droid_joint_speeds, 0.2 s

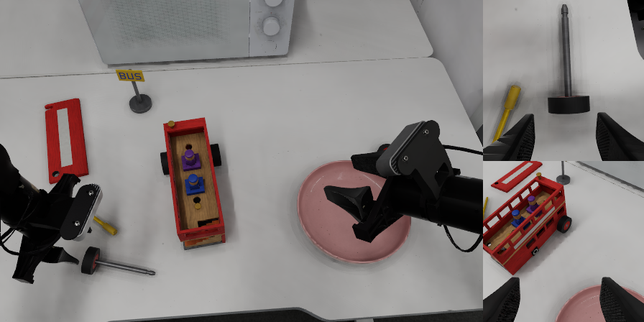R joints -20 59 -32 64 57 -95, 256 -217 228, 57 60 -56, 70 -72 -6, 61. L joints -17 94 -49 -16 52 101, 242 192 93, -5 -21 -98, -97 26 -1, 46. Camera 0 -54 693, 53 -4 -85, -7 -100 0

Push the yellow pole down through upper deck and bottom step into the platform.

[0.00, 0.00, 0.00, 0.00, 0.00, 0.00, 0.39, -0.41, 0.17, -0.24, 0.73, 0.07, -0.42, 0.74]
